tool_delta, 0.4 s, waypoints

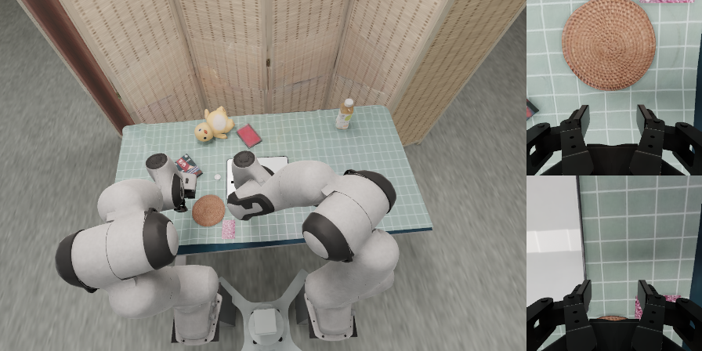R -86 1120 495, -3 100 1, 2 1 -100, 49. L -344 1122 491, 2 100 0, 2 0 -100, 50. Camera 1235, -2 88 48, 100 2 0

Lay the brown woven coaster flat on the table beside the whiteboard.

R439497544500500501501 L486494542500500500501
